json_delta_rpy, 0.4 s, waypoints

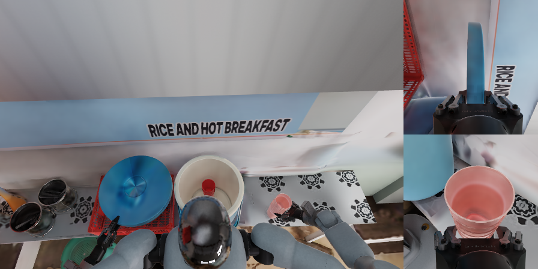R 216 -422 148, 45 40 -80, 66 -75 0, 77. L 145 354 400, 90 -44 0, 0 0 100, 32. Camera -120 9 1395, 56 -2 -83, -5 -100 -1

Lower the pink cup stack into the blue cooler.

{"right": {"position": {"x": 2.7, "y": -1.2, "z": 27.1}, "rotation": {"roll": -0.2, "pitch": -0.7, "yaw": -0.1}, "grip": 0.69}, "left": {"position": {"x": 0.0, "y": 0.1, "z": -0.1}, "grip": 0.15}}
